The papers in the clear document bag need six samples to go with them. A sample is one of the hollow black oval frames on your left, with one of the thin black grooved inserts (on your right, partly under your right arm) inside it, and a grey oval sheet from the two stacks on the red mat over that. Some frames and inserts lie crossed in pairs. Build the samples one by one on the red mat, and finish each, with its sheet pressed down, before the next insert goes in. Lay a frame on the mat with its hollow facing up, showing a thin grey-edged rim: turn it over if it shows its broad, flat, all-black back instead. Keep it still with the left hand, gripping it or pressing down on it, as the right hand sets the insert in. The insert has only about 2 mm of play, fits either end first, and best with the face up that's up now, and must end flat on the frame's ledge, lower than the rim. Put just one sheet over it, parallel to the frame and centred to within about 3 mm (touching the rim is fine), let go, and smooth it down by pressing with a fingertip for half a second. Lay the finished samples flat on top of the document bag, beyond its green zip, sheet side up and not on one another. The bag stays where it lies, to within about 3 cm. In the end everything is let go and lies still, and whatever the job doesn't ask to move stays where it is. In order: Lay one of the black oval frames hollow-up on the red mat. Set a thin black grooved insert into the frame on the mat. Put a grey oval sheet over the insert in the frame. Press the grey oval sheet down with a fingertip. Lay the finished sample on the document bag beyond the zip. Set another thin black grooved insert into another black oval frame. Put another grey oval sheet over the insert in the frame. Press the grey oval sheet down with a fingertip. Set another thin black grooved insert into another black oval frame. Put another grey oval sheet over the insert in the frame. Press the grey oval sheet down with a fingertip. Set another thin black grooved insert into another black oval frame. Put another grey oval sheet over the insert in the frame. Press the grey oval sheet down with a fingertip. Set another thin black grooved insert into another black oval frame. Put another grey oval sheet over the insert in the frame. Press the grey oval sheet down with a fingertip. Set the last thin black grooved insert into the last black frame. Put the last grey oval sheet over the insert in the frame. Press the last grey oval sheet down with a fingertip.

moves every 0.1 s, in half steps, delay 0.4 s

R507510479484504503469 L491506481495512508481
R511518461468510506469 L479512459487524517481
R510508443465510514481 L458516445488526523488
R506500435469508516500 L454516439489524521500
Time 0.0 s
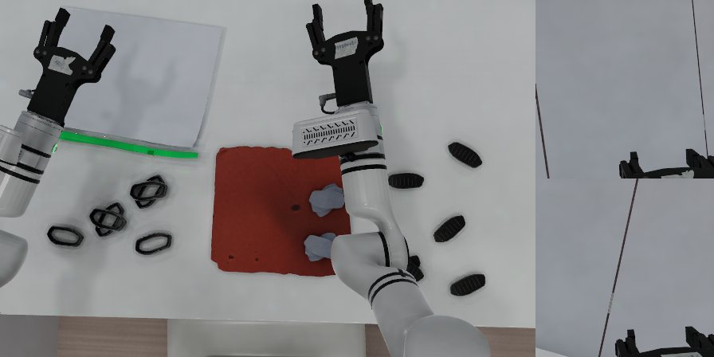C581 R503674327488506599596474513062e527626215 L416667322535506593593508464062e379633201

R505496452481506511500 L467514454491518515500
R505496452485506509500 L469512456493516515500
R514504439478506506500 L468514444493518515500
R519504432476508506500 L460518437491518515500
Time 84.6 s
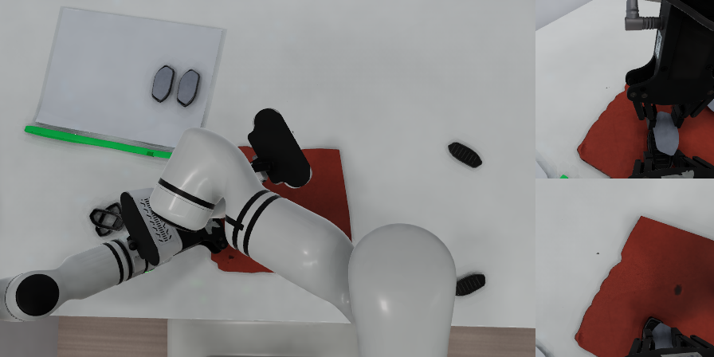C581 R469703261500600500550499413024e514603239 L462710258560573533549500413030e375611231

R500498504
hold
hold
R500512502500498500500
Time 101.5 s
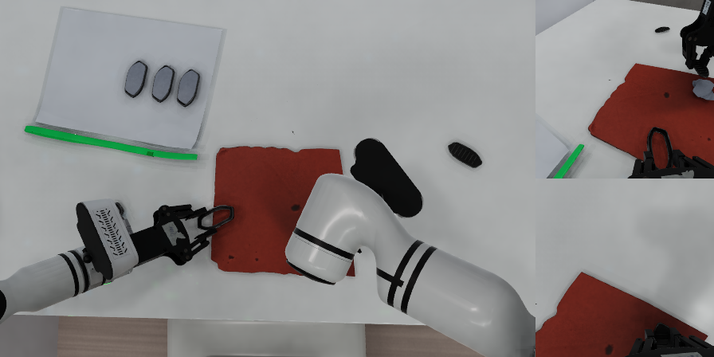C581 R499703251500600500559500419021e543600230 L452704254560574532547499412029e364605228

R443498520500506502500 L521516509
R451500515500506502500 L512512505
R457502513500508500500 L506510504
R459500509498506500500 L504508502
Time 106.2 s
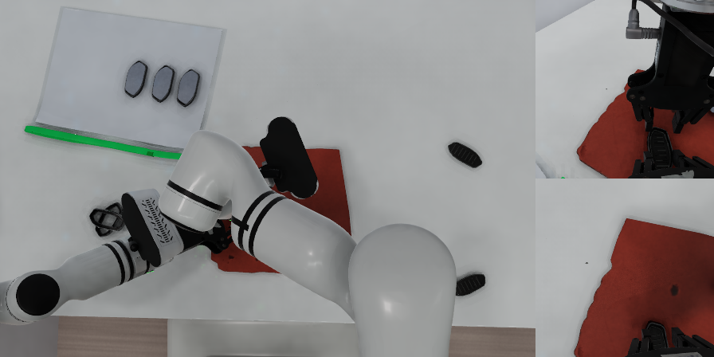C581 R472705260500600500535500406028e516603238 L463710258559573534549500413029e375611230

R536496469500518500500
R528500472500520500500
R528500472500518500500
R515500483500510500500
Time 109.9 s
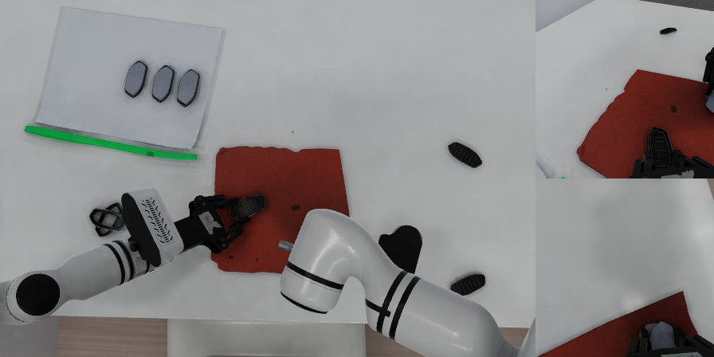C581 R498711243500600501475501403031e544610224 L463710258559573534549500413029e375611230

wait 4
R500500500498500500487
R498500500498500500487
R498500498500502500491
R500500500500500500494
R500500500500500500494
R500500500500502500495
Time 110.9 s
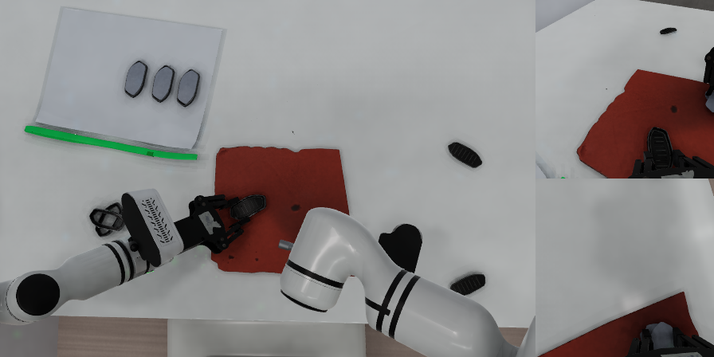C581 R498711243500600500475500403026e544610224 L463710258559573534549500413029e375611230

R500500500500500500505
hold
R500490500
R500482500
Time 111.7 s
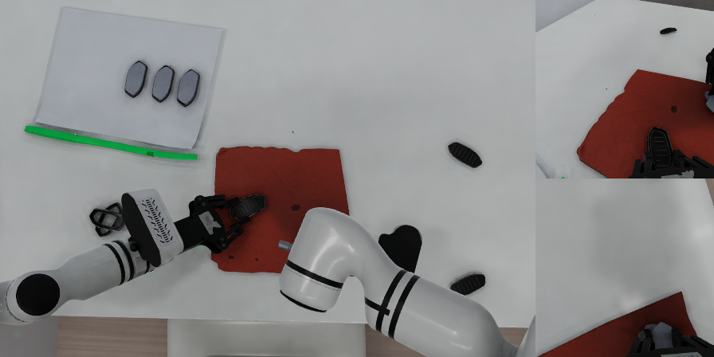C581 R498710243500600500475500403024e543609225 L463710258559573534549500413029e375611230

R462484537502482502500
R460490537502482500500
R451494540500476500500
R450494538502480502500
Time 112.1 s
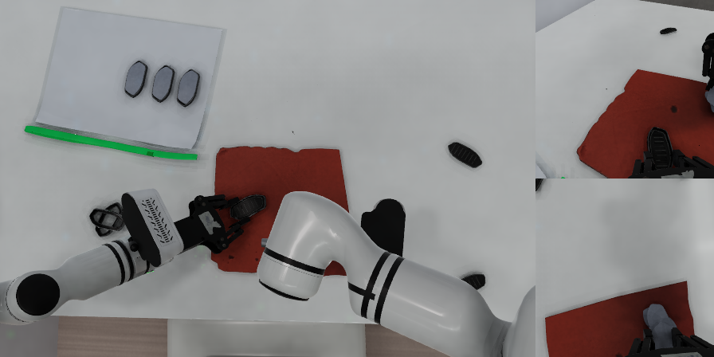C581 R493703247500600499495499400024e540605230 L463710258559573534549500413029e375611230

R458498533502478500500
R456502529500470500500
R467500520500482500500
R477500516500482500500
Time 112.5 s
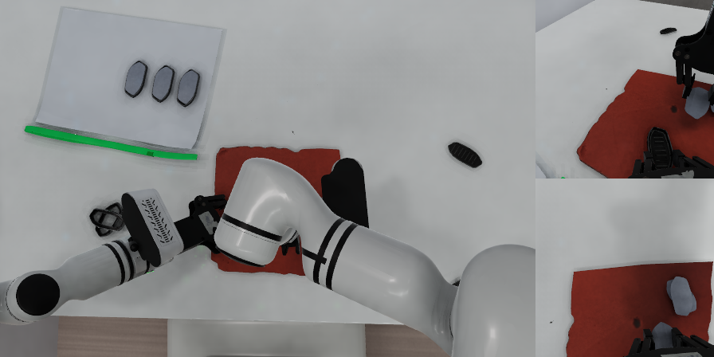C581 R484702254500600500511500401024e530603235 L463710258559573534549500413029e375611230

R475502514500472500500
R479502512502482500500
R482502507500480500500
R484502507500472500500
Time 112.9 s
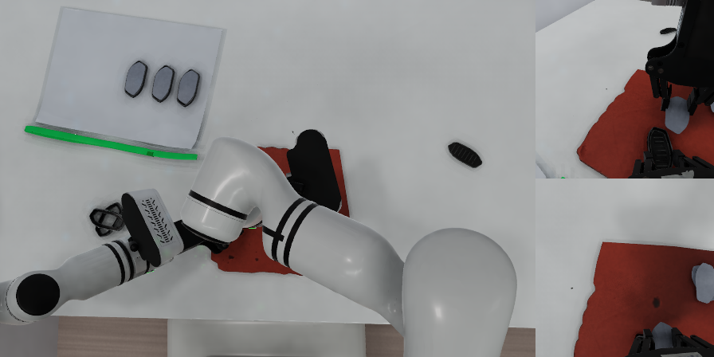C581 R477702258500600500528500404024e522602238 L463710258559573534549500413029e375611230

R486502507502482500500
R488502503
R488504503
R488502503
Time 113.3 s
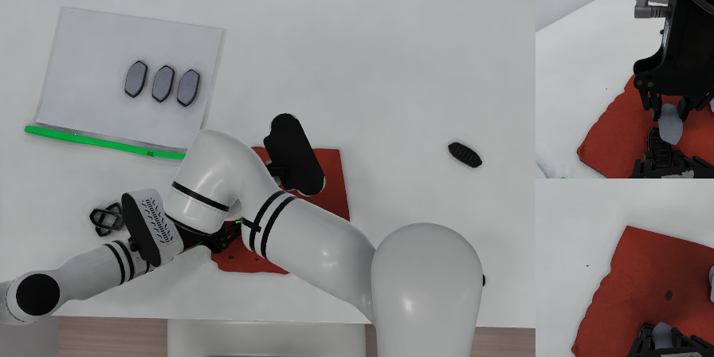C581 R473702260500600500545500411024e517602239 L463710258559573534549500413029e375611230

R488502501
R486504499
R488504499
R494500502
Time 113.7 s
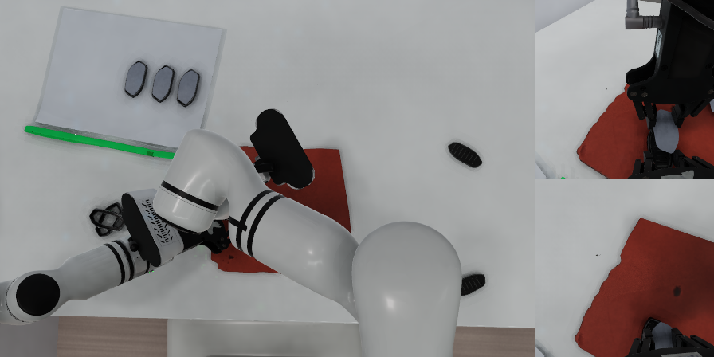C581 R470703261500600500550500413024e515602239 L463710258559573534549500413029e375611230

R500498504
hold
hold
hold
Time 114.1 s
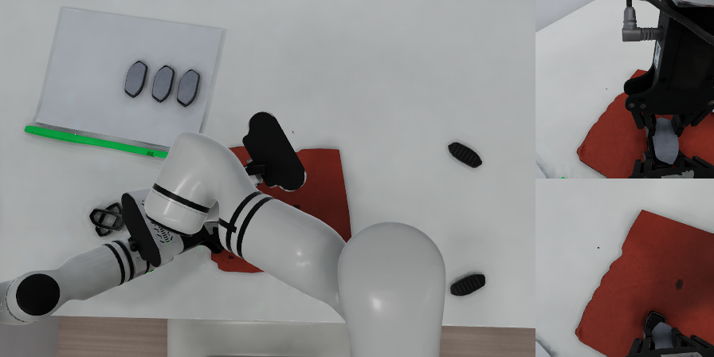C581 R468704260500600500550500413024e513603239 L463710258559573534549500413029e375611230

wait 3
R500512500500498500500
R500524500500494500500
R502530498
R504526498
R502518498
R502514498
R502508498
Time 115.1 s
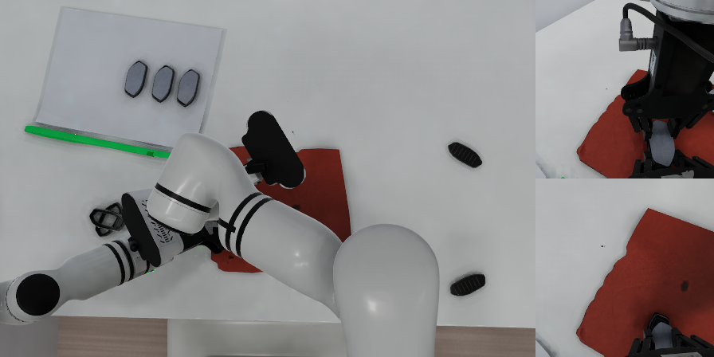C581 R468706261500600501552501415024e512604238 L463710258559573534549500413029e375611230

R502504498
R502502500500498500514
R502502500500498500507
hold
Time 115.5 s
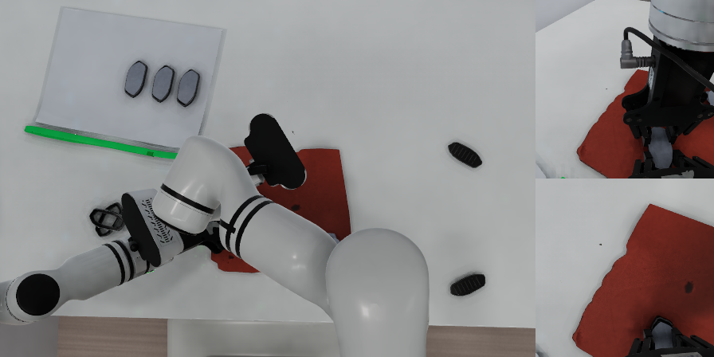C581 R468709261500600501552501415024e511605238 L463710258559573534549500413029e375611230

hold
hold
hold
hold
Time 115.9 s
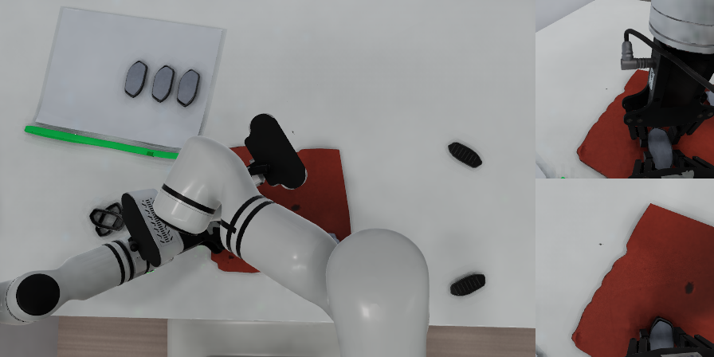C581 R468710261500600501553501415032e511606238 L463710258559573534549500413029e375611230

R500494500
R500486500
R503490492500502500486
R505496486498504500486
R507498483498502500491
R505504492
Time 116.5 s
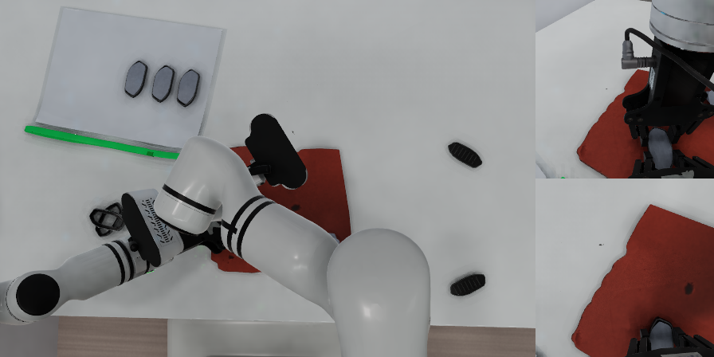C581 R468709261500600501553501415032e511605238 L463710258559573534549500413029e375611230

R502510498
R500510498
R502510496
R502508494
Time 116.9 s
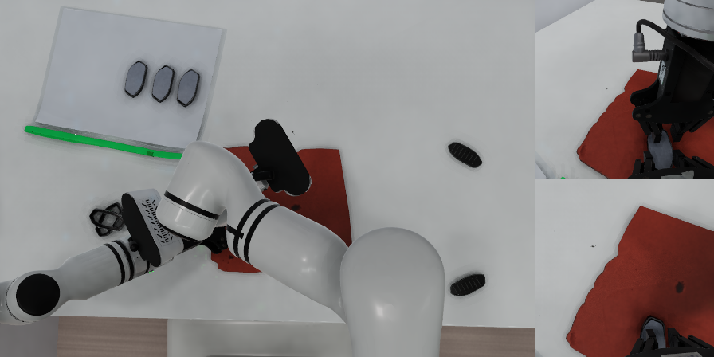C581 R469708259500600500551500414018e513605238 L463710258559573534549500413029e375611230

R502508494
R502506496
R502504494e500494504
R502504494e500494504
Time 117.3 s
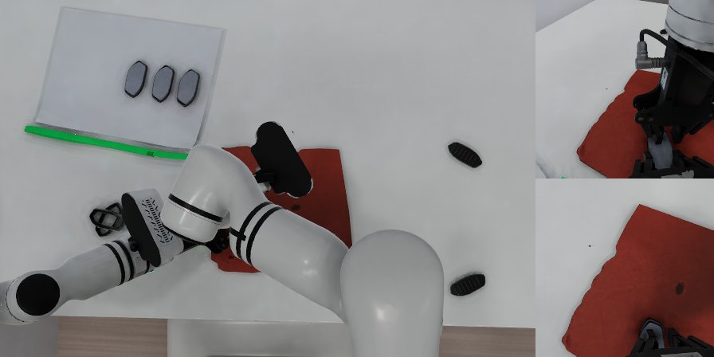C581 R470710258500600500551500414018e513606237 L463710258559573534549500413029e375611230

R504504496
R504504494
R502502494
R502502496
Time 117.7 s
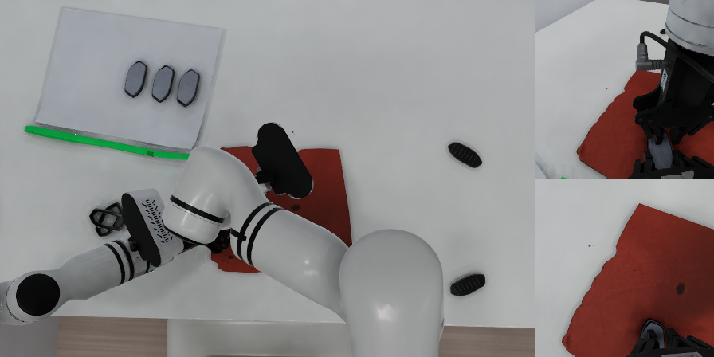C581 R469710258499600501551501414016e513606237 L463710258559573534549500413029e375611230

R502502496
R502502496
R502502496
R502502496
R502502496
R504490496
R508478497
R526472500
R538472501
R558478492500502500515 L498498498
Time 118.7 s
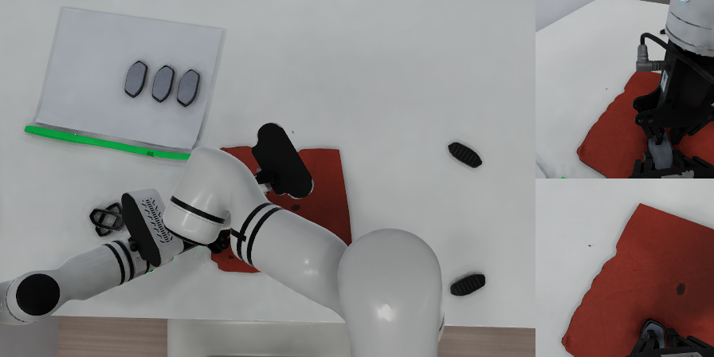C581 R470710258500600501551501414016e514605238 L463710258559573534549500413029e375611230

R563484484500502502515 L498492498
R551490484500500500509 L498492500
R551492482 L491482509502492500490
R557492478 L481472513502486500490
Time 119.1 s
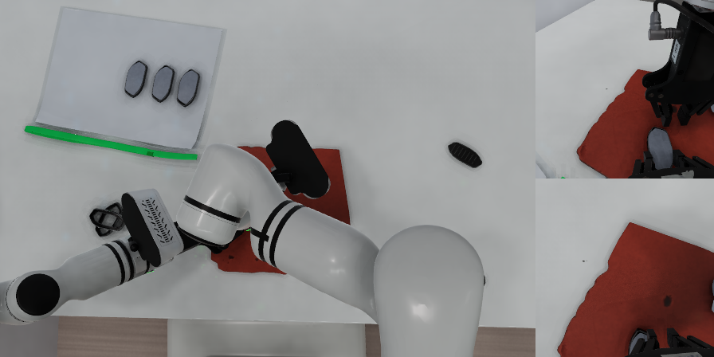C581 R476706258500600500551500414019e521603238 L463710258559573534549500413029e375611230

R570494475 L479468513500484500490
R541496485 L489478511502490500490
R541496483 L481480519502490500490
R553496478 L466478530502486498490
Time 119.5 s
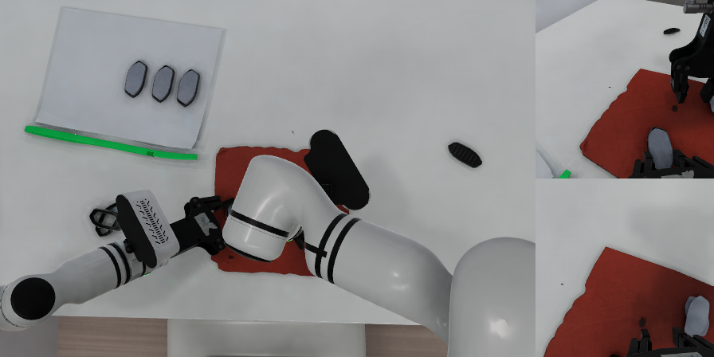C581 R488704254500600500551500414030e532600236 L461708258558574535553499415029e374610231

R570496473e561492460 L455476541502482500490
R541498483e538498473 L472484526500488500490
R533498486 L470484530502490500490
R539496483 L459482543502486500490
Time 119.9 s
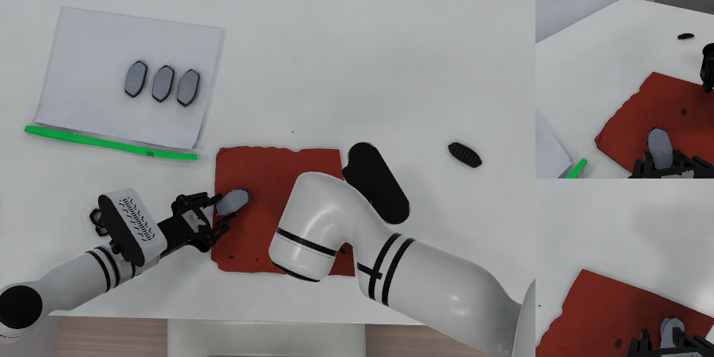C581 R498703250500600500551500414030e542599232 L456704260554574540560499420029e371607231

R555496480 L446484554500482500490
R533498486 L464488537500490498490
R529500488 L462490537502490500490
R531500486 L455490545502486500490
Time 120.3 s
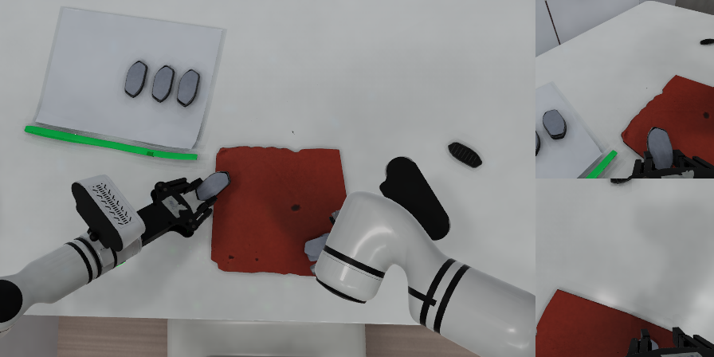C581 R508703246500600500551500414030e551597226 L449701267550574545567500426029e367604230

R545500481 L446488556502482500490
R527498488 L463492539500488500490
R523498488 L465496539500488500490
R525498488 L457496547502486500490
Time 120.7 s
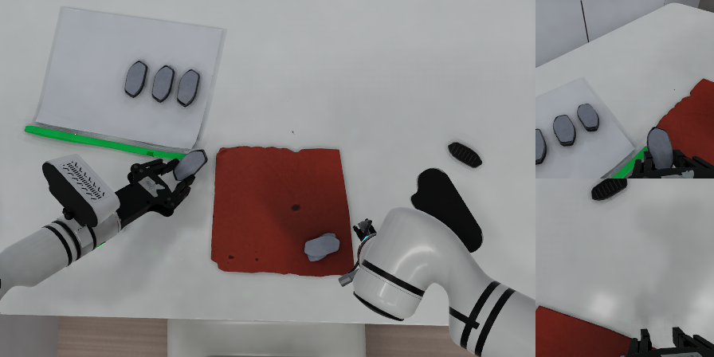C581 R516703243500600500551500414030e557595221 L440699274546574550574499432029e363601229

R535500486 L446494558502484500490
R521500490 L462496537500488500490
R517500491 L465498541502488500490
R519500491 L459500549502486500490
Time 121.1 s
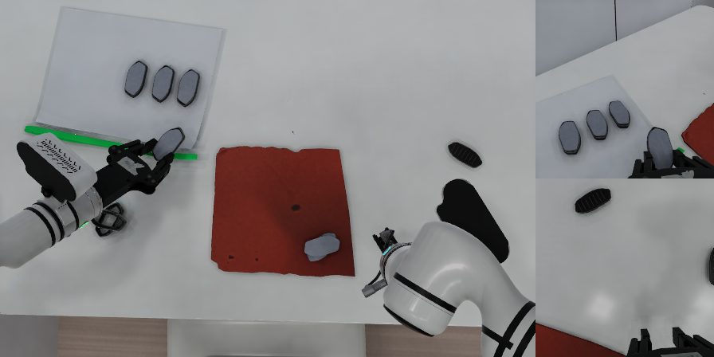C581 R522703240500600500551500414030e561593217 L432698283541574554580499440029e360599229

R527500488500502500500 L448502558502482500490
R517500491 L468500536500490500490
R515500491 L468506536500488500490
R517500491 L461510549502484500490
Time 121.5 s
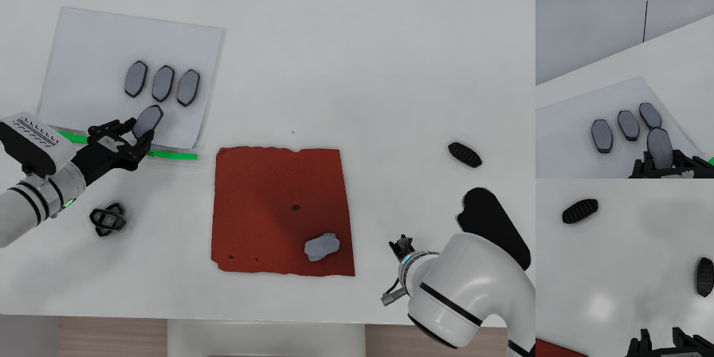C581 R528703238500600500551500414030e564591213 L423698291536574558585499448029e359599228

R521500488 L458510553502482500490
R521500488 L461518547500480500490
R523500488 L461524551502478500490
R516500493 L482514533502486500490
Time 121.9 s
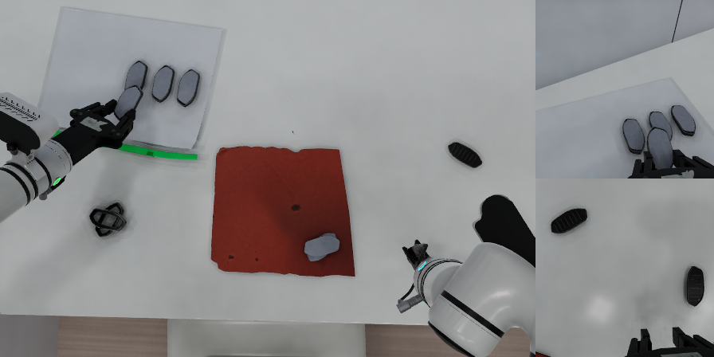C581 R532703236500600501550500414030e567589210 L414700300529574561590500457029e360599228

R514500493 L491518519500484500490
R518500493 L490526523500478500490
R521500490 L495524520502486500490
R519500491500504500500 L503518512
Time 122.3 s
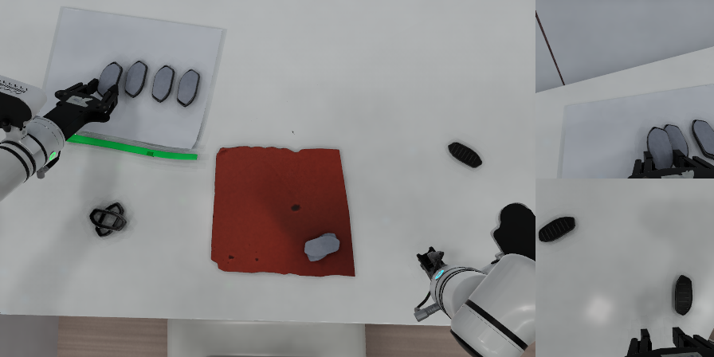C581 R537704234500600500550500414030e568587207 L406704309520574565595500470029e364603229

R517502491 L502512504
R518502493 L500508500
R518502493
R518502493
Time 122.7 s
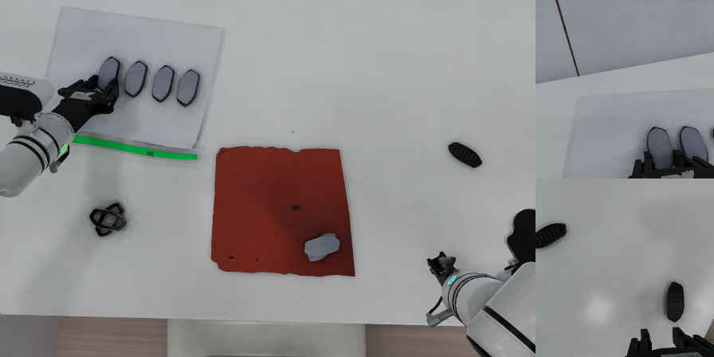C581 R540704232500600500550500413030e570586205 L404709313513573567598500480029e369608230

R518502493 L502498502500500498514
R518502493 L502498502500500498508
R518504493 L502486496
R518506493 L498474494
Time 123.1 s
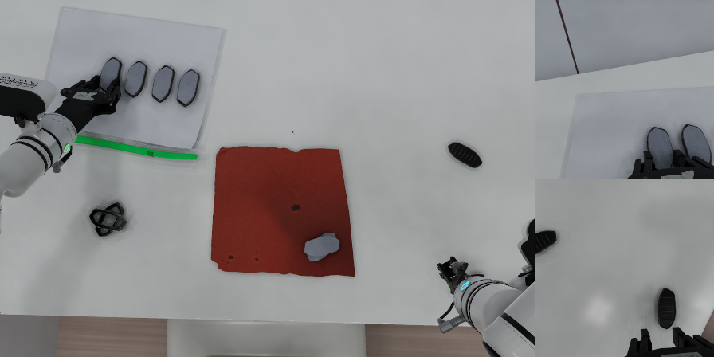C581 R543704231500600500550501413030e571585203 L404710313513573567598500480029e370610229

R510504497 L495470490
R504500500 L495472490
L497478488
L495484490
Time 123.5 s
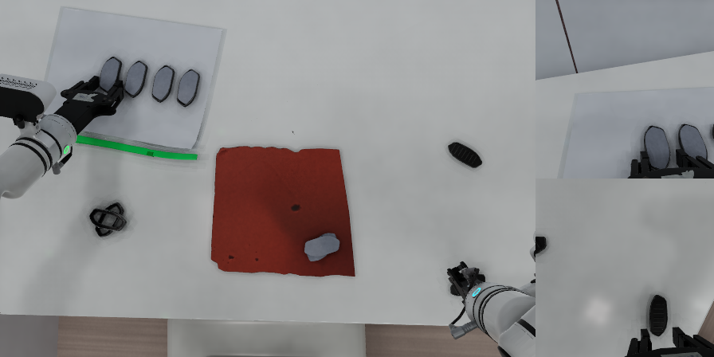C581 R547705229500600500550500413030e571584201 L404709312514574566598499481037e369609229

L495486492
L495486492
L495488492
L495488492
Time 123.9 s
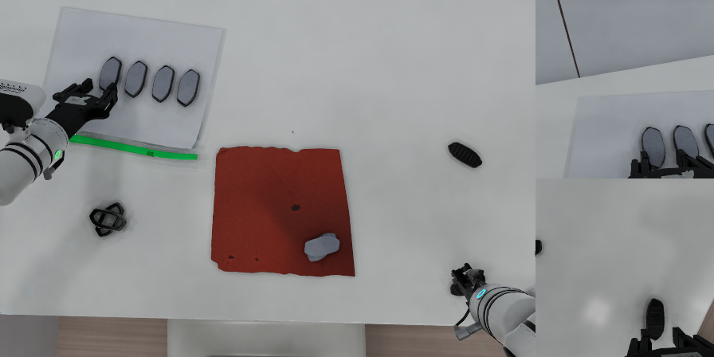C581 R548706229500600500549500413030e572584200 L404704309514573567598499480037e365605229

L496490494
L496494498
hold
hold
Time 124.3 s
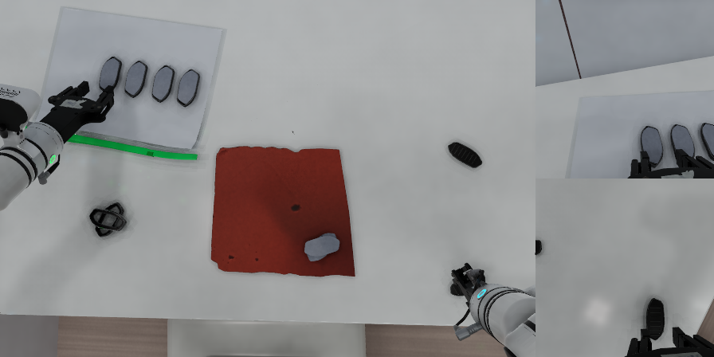C581 R548705229500600500549500413030e572584200 L403702308514573567598499480037e363603228

hold
L497486484500516502500
L496474468498532504500
L486480447496536504506
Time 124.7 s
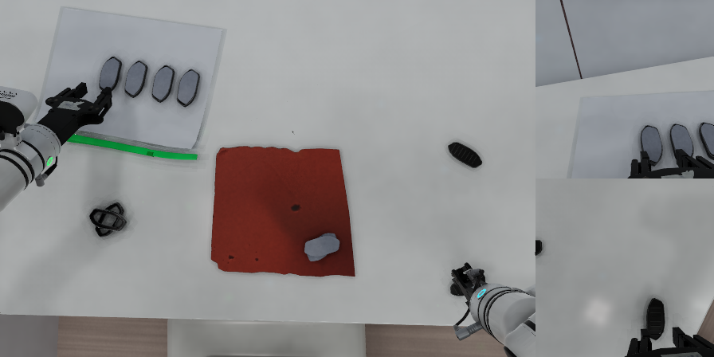C581 R548705229500600500549500413030e572584200 L403701307514573567598499480037e361601228

L485486435498534504506
L489494451498520502500
L489496451498520500500
L492494440498528502500
L484502441496522502500
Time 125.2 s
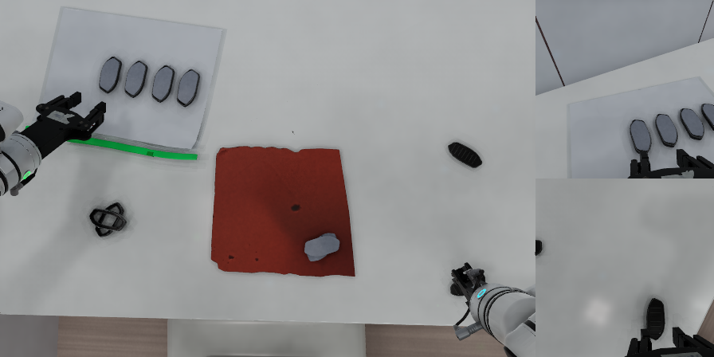C581 R548705229500600500549500413030e572584200 L402698299526574562591502459040e354596224

L488500445498526502500
L490502437498534502500
L486506437496536502500
L484504445496534504500
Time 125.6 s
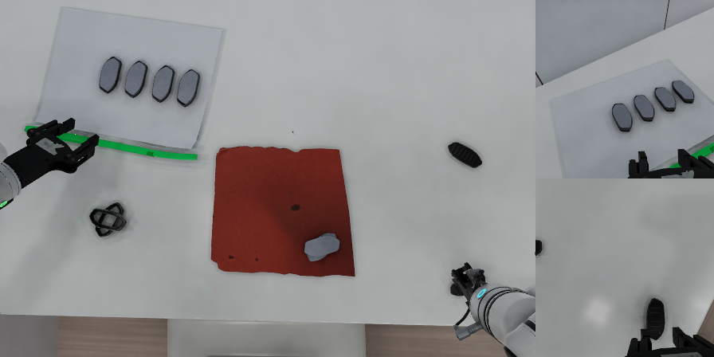C581 R548705229500600500549500413030e572584200 L400697288535576555583502444042e346594216

L487504455496534504500
L489504459496536502500
L490504467498536504500
L494504468496536504500
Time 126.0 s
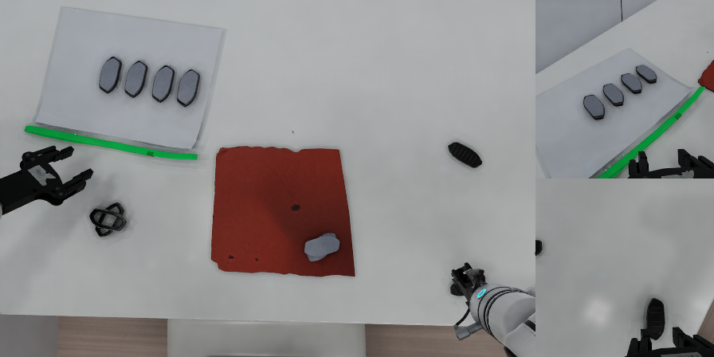C581 R548705229500600500549500413030e572584200 L399697275546577544566503425042e342593209

L498502476496538502500
L499502482498538502500
L499504484498538504500
L501502484498538504500
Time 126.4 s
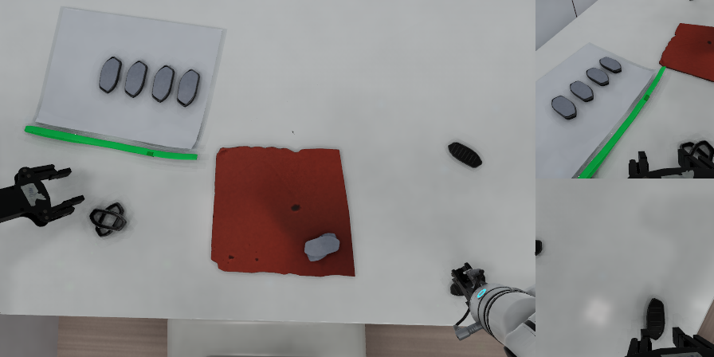C581 R548705229500600500549500413030e572584200 L397698266553580529544503410042e342593209

L501502486498538502500
L499504486496538502500
L499502492498522502500
L502502494498518502500
